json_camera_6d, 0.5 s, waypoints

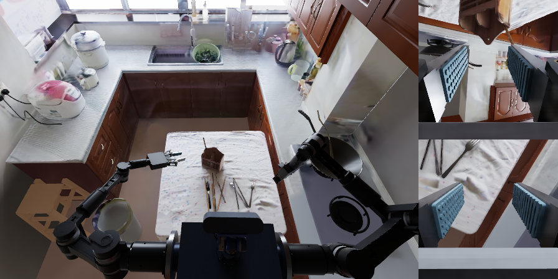R 389 214 1144, 1 47 88, 86 -46 23, 52. L -173 105 1305, 82 -11 56, -49 -63 60, 42. Camera 1338, 0 -62 -79
{"right": {"position": [0.389, 0.214, 1.144], "rotation": [-0.513, -0.754, 0.410, 0.858, -0.457, 0.233], "gripper": 0.052}, "left": {"position": [-0.173, 0.105, 1.305], "rotation": [-0.284, 0.767, 0.575, -0.492, -0.631, 0.599], "gripper": 0.042}}

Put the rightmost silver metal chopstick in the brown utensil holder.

{"right": {"position": [0.304, 0.236, 1.249], "rotation": [-0.445, -0.742, 0.502, 0.895, -0.376, 0.239], "gripper": 0.028}, "left": {"position": [-0.206, 0.108, 1.287], "rotation": [-0.287, 0.767, 0.574, -0.496, -0.631, 0.596], "gripper": 0.045}}
